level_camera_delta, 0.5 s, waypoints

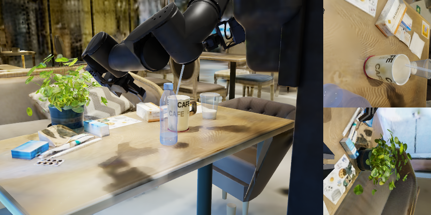R 96 92 1343, -91 41 2, 2 -1 100, 7. L -100 236 1167, 40 68 62, 82 4 -57, 99. Camera 402, 0 23 97, 100 0 0

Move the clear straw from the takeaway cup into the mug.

R511578491499499511497 L524521436522494482499
